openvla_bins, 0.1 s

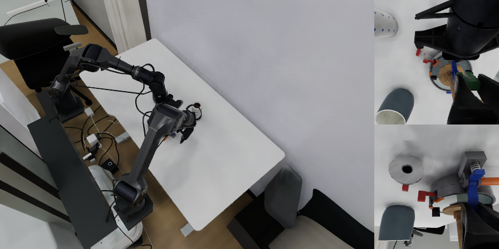R -102 14 1226, -51 15 85, -55 71 -45, 9. L -108 -44 1140, 6 59 81, -54 70 -47, 21. Camera 1095, 0 -55 -84

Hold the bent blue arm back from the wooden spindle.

129 128 127 133 122 132 0 128 128 128 128 128 128 0
